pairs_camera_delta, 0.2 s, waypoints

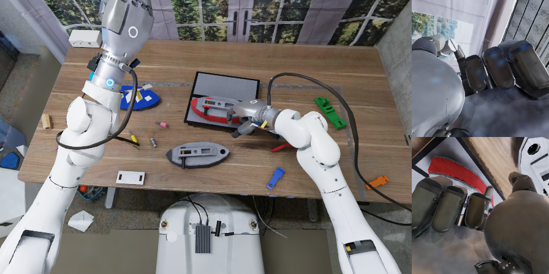R 93 -26 829, -21 54 82, 11 84 -53, 32, tips -68 -143 227, -67 -186 228, -31 -144 132, -12 -150 120, 3 -158 114. L -167 -307 543, -35 -80 49, 39 -60 -70, 16, tips -63 152 219, -63 177 220, -29 146 128, -12 151 120, 5 160 111. Camera 855, -2 -42 -91

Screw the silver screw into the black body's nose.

R: position x=+0 y=+0 z=+0 rotation rx=+0.0 ry=+0.1 rz=+0.1 grip=-1 index index_x=+0 index_y=+0 index_z=+0 ring ring_x=+0 ring_y=+0 ring_z=+0 | L: position x=+64 y=+11 z=+2 rotation rx=-1.9 ry=-6.1 rz=+11.7 grip=-16 ring ring_x=+0 ring_y=+0 ring_z=+0
